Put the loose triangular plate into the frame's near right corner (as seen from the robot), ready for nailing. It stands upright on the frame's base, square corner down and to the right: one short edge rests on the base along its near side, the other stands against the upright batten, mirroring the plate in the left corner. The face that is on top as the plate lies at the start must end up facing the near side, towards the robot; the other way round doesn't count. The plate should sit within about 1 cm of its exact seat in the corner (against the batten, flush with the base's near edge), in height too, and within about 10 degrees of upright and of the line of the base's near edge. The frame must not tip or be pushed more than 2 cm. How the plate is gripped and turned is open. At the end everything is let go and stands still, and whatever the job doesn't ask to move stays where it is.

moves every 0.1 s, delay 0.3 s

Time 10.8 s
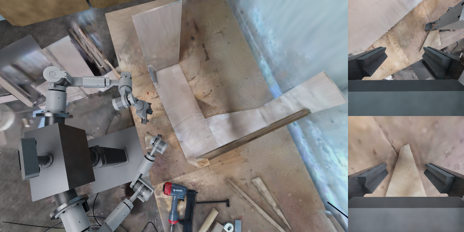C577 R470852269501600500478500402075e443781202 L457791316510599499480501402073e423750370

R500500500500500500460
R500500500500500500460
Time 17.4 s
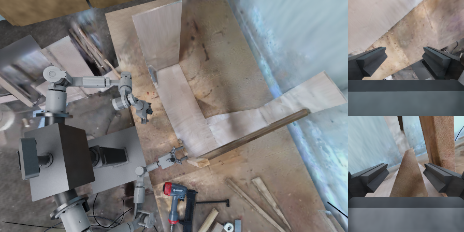C577 R526822255592499540537539416072e445804147 L457791316510599499480501402073e423750370

R470501485e484505486
R495500497
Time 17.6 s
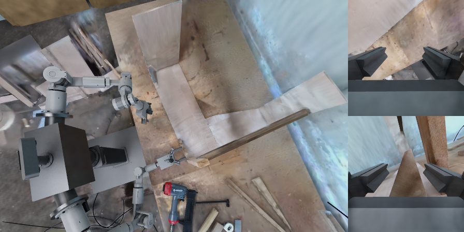C577 R515822251592499540537539416072e441805143 L457791316510599499480501402073e423750370

hold
hold
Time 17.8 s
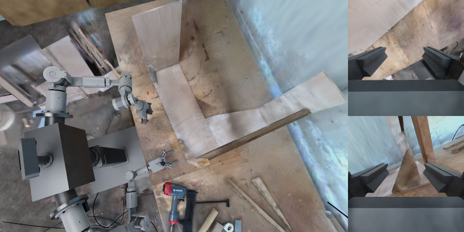C577 R507823247591500541537539416072e437807140 L457791316510599499480501402073e423750370

hold
R500503504499500501500e500500504
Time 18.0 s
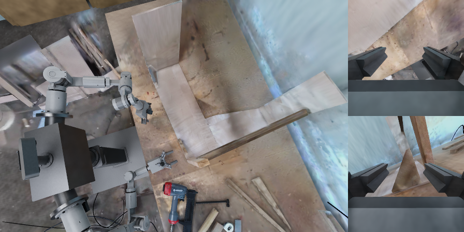C577 R507823247591500541537539416072e436807140 L457791316510599499480501402073e423750370

R501512516498500503500e504499516
R502521531496499506500e509497531
R501527544493499508500e513494544
R499528552492499508500e515489554
